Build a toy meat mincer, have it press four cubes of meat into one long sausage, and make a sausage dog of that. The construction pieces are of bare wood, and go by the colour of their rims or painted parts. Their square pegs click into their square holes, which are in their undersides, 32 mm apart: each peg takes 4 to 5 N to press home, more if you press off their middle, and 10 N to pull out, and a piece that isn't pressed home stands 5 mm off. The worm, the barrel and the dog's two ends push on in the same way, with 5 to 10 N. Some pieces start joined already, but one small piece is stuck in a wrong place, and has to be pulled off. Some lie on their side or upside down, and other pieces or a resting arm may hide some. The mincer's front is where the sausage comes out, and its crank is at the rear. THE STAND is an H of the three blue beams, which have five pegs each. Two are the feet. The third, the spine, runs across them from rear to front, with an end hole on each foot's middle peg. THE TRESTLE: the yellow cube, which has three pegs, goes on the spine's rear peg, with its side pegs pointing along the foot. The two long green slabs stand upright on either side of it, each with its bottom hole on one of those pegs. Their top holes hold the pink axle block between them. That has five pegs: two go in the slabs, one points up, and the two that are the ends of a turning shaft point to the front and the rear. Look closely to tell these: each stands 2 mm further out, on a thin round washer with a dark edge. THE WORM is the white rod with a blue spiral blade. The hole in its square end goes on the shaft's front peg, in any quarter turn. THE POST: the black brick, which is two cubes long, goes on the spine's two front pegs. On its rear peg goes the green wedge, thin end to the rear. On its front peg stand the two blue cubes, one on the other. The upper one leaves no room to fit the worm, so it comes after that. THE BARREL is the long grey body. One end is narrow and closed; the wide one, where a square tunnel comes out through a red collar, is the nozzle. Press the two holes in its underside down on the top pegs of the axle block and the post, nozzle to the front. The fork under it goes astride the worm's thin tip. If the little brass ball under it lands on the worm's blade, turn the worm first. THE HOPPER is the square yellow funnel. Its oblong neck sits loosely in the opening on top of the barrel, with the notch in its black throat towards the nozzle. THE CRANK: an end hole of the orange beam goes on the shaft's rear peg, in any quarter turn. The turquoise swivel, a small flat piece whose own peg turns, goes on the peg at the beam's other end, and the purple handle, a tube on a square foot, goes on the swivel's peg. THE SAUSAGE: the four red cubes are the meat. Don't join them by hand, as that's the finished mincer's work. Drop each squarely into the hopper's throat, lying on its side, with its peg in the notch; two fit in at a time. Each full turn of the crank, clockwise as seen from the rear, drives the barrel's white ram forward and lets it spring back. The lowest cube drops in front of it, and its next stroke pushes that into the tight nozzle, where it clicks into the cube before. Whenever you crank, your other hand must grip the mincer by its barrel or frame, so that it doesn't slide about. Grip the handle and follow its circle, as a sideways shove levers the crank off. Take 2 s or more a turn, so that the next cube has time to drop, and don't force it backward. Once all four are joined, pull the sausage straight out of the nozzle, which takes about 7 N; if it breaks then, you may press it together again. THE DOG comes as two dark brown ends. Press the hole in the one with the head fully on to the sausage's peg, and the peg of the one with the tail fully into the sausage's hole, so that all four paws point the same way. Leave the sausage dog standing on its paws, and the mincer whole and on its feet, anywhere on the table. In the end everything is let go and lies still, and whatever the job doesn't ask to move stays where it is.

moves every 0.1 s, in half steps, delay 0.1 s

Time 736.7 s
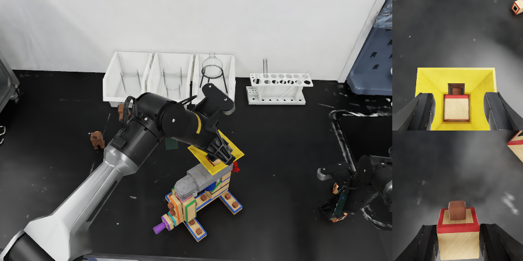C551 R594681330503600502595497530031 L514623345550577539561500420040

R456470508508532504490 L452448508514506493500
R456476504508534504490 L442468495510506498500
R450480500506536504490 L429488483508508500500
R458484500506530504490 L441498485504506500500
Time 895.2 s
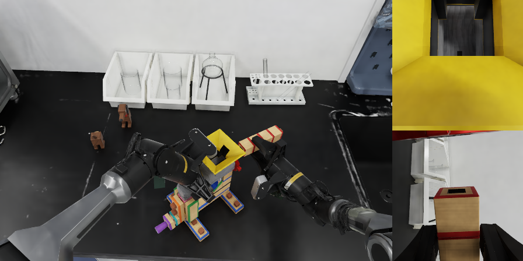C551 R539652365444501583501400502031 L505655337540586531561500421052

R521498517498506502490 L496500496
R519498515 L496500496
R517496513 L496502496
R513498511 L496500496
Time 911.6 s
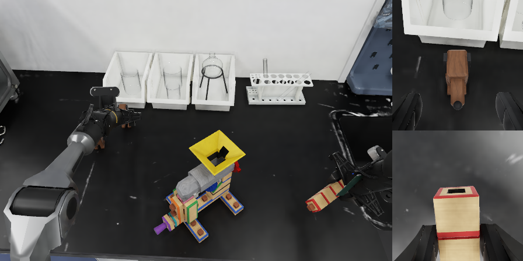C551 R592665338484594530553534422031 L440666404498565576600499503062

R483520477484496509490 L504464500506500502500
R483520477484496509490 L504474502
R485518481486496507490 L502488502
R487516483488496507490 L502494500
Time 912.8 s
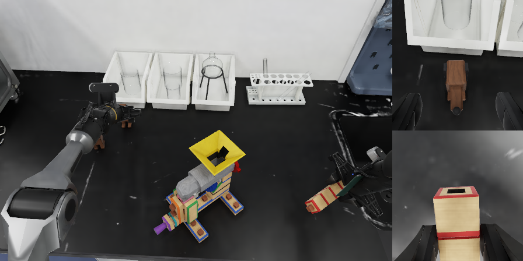C551 R591665337483594528553533422031 L440662404498563578600500503062

R491514488490496504490 L500496498
R494510492494498502490
R496506496
R496506496
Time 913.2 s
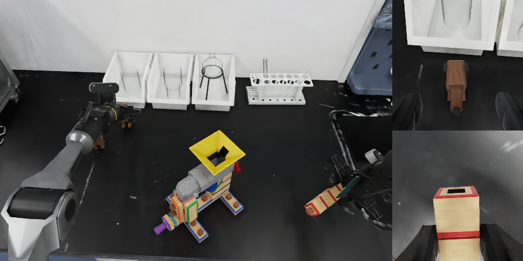C551 R590666336481595525553531421031 L440662404498563578600500503062

R496504498
R496504498
R496504496
R496504496
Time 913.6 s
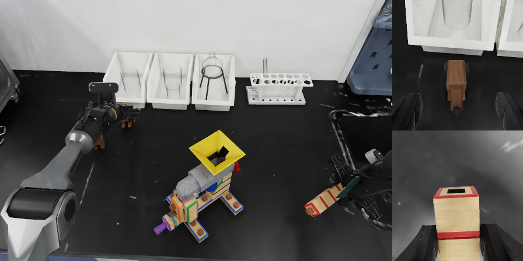C551 R590666336481595525553531421031 L440661404498563578600500503062

R496504498
R496504498
R496504496
R496504496
R496504498 L502502504
R496504498 L500504508
R496504498 L499518516
R496504496 L499534522496500500500
R496506496 L497554526492498500500
R496504498 L495564528490498500500
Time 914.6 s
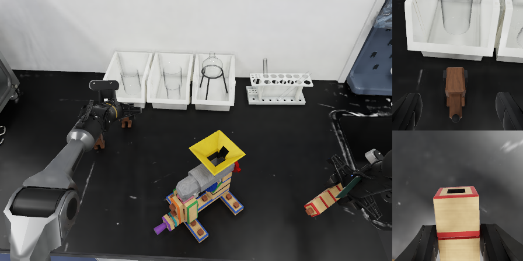C551 R590666336481595525553531421031 L440662407497562578600500503062

R496504498 L495564528490498498500
R496504496 L495558528492498498500
R496504496 L495542518
R496504498 L495536518
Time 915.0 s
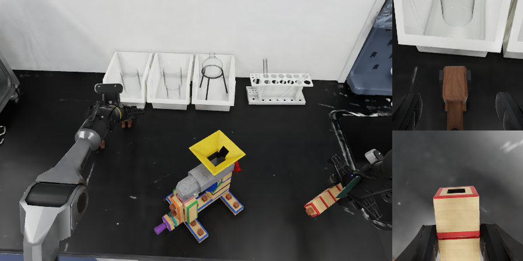C551 R590666336481595525553531421031 L440670411497565576600500504062

R496504498 L493530518
R496504498 L493528518
R496504496 L493528514
R496504496 L493526514
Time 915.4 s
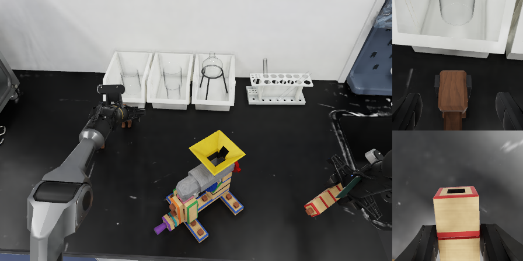C551 R590666336481595525553531421031 L441673414497565576600500504062

R496504498 L493522514
R496504498 L493520512
R496504498 L492518510
R498504498 L492518508
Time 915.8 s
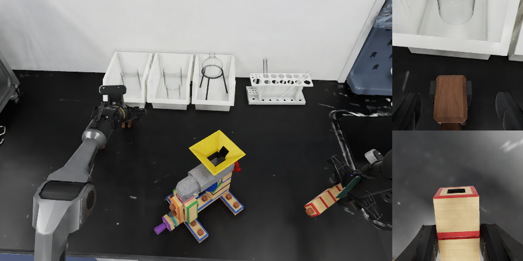C551 R590666336481595525553531421031 L441676417497566575600500504062

R496504498 L494514504
R498502498 L492512502
L492508500
R498502498 L494506500
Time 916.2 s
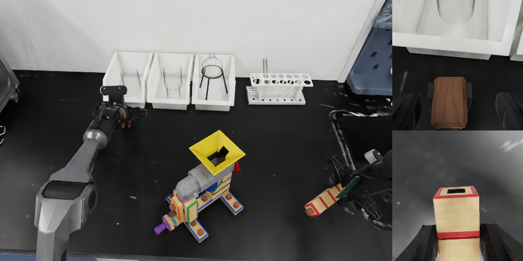C551 R590667336481595524553530421031 L441677417497566575600500504062

L492508500
L492508500
L492506500
L492506500
L492508500
L492508500
L492508500
L494508500
L492508500
L492510500
L490512500
L490518502
L488522503
L486526505
L486524505
L488520505
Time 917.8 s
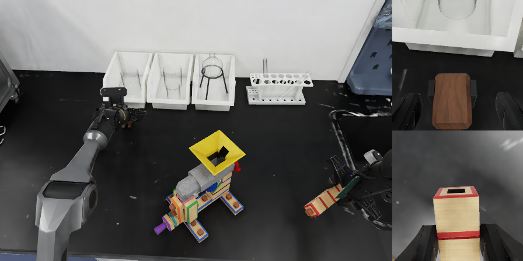C551 R590667336481595524553530421031 L440679417497567575600500504062

L490518504
L490514502
L492512502
L492510502
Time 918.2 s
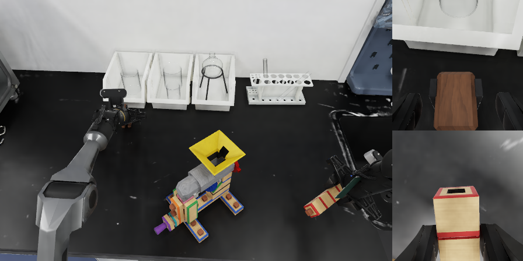C551 R590667336481595524553530421031 L440680418497566575600500504062

L492510500
L492508500
L492508502
L492508500
L492508500
L492508500
L492508500
L492508500
L494508500
L492508500
L494508500
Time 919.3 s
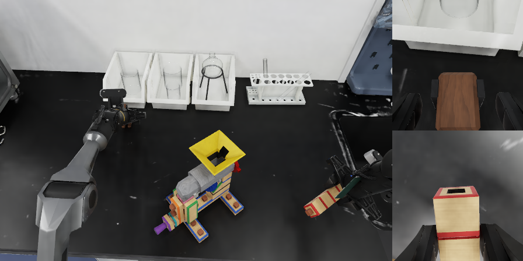C551 R590667336481595524553530421031 L439680418497566575600500504062

L496510500
L496510500
L496508500
L496508500
L496508500
L496508500
L496508500500500500460
L496508500500500500460
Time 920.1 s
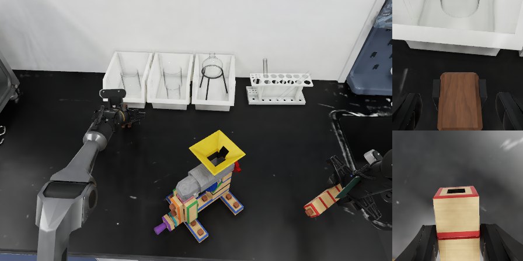C551 R590667336481595524553530421031 L439681418497566575600500504047

L496506500500500500460
L498508498498500500469
L498508498498500500469
L498508498498500500469
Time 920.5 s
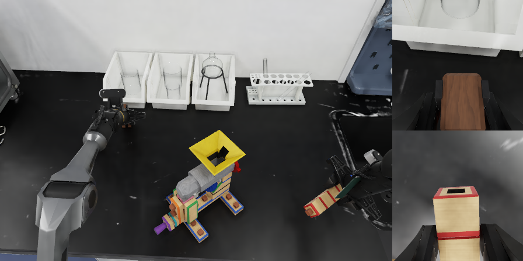C551 R590667336481595524553530421031 L439681418497566575600500504032

L498506498
L498508498
L498506498
L498506498
L498506498
L498508498
L498506498
L498506498
L498506498
L498506498
L498506498
L498506498
L498506498
L498506500
L498506498
L498506498
L498506500
R500500502502502500490 L498502498
R502500504502506500490 L498500498
R500504498498514500490 L502478496500500502490
R498508494496522500490 L508458494
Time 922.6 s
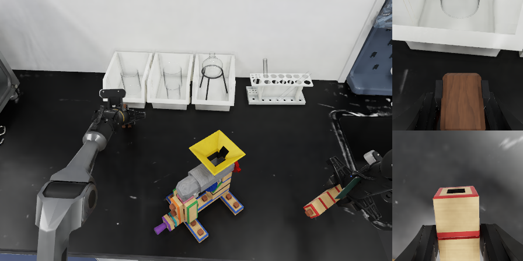C551 R590667335481595523552530420031 L439681418497566575600500504032

R495514486490528500490 L518434489502504504490
R495516480488528501490 L525410485506506504490
R497512480488526501490 L535394488512508503490
R497512478488522501490 L543388488516510503490
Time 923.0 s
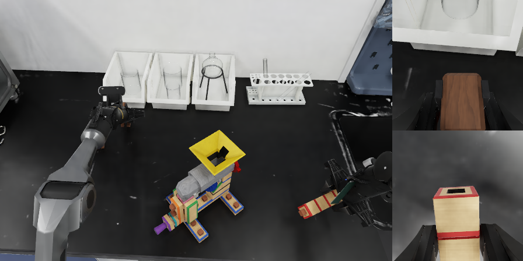C551 R588670332482596519538525411031 L440673416497566575600501503032

R497510478488520501490 L547394484516512503490
R497510474488518499490 L547398482514512503490
R499506480490514498490 L537422486512508501490
R501504484492510498490 L537420488514508499490
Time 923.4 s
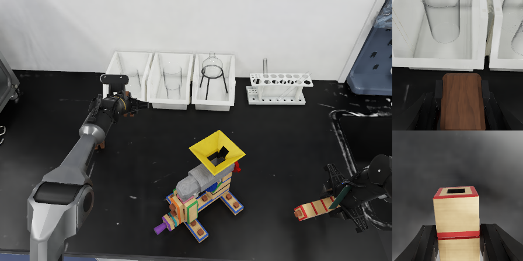C551 R586673330483597515529519406031 L446659414500561579600503497032

R503500486494506498490 L541416486514510499490
R503500486496506496490 L547404484516510501490
R503500488496504496490 L539418488516510501490
R504500492 L541416486516510499490
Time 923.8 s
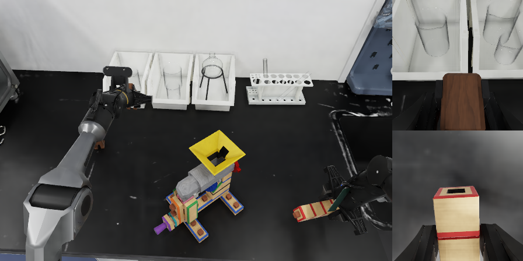C551 R586673328483598513526517405031 L452650412504557582600503493032

R504498494 L543412486518510501490
R506498494 L549404484520510501490
R506498494 L541418486518508499490
R506498494 L543416486518510499490
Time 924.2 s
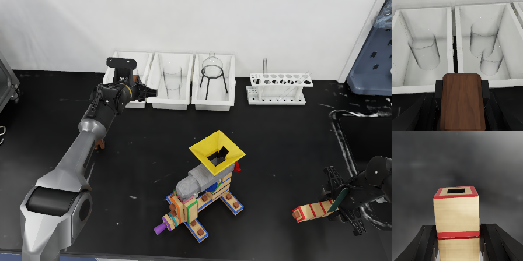C551 R586673328483598513526517405031 L457640410508552585599504489032

R506498494 L543408486520510499490
R506498494 L549398484524512501490
R504498494 L541410484522510499490
R502498496 L545406482522512499490
